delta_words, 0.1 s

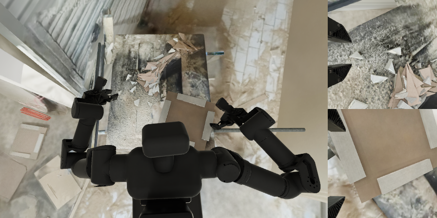R 287 1093 301, -34 91 25, 60 1 80, 108. L -317 1101 448, 31 81 50, 86 -1 -52, 42. Camera 1164, -1 95 30, 100 1 0

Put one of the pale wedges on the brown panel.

R right 14 down 9 near 20 tipnear 3 ccw 7 tipright 5 L right 7 down 3 away 14 tipnear 2 cw 3 tipleft 2 close 3
